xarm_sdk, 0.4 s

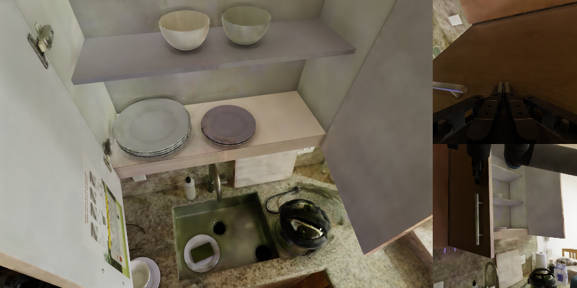R 302 228 1050, 82 -37 -44, 36 -26 90, 1. Camera 147 5 1455, 63 -16 -76, -24 -97 0
arm.set_servo_cartesian([302.4, 227.5, 1050.0, 116.2, -4.3, 63.2])
arm.set_gripper_position(10)

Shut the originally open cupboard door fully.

arm.set_servo_cartesian([315.5, 202.3, 1049.5, 116.4, -6.0, 64.2])
arm.set_gripper_position(3)
